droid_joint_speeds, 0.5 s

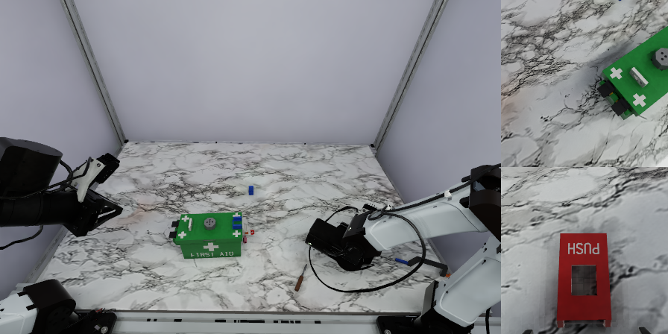R joints 55 91 33 -32 55 90, 234 -313 42, 67 -48 -56, -58 -82 0, 57. L joints -35 37 54 -62 -1 -2, 163 286 236, 59 -39 -71, -54 -84 0, 18. Camera -175 -1 643, 76 0 -65, 1 -100 1

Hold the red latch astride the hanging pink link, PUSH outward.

[-0.20, 0.06, -0.12, 0.50, 0.00, -0.38, 0.41, 0.00, 0.00, 0.00, 0.00, 0.00, 0.00, 0.80]
